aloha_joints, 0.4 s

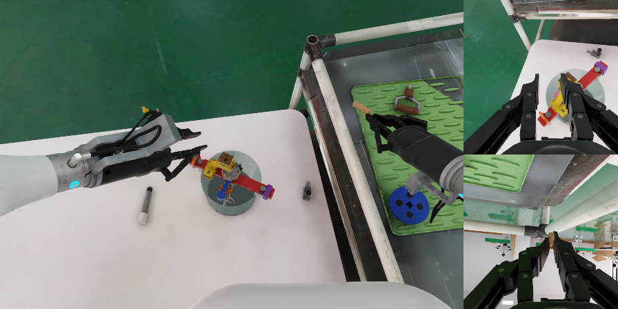R joints 106 -28 -111 73 -26 -11 -160, 639 -310 315, 76 32 -56, -43 90 -8, 5. L joints -133 50 149 -82 149 -24 -140, 559 70 353, 47 -65 -60, -88 -43 -22, 25. Camera 235 -3 1037, 40 1 -92, 2 -100 0
[-2.325, 0.873, 2.606, -1.435, 2.592, -0.416, -2.452, 0.26, 1.850, -0.497, -1.945, 1.276, -0.459, -0.187, -2.798, 0.05]

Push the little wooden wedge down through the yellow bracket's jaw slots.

[-2.414, 1.020, 2.708, -1.386, 2.620, -0.421, -2.521, 0.25, 1.911, -0.553, -1.959, 1.278, -0.600, -0.261, -2.747, 0.00]
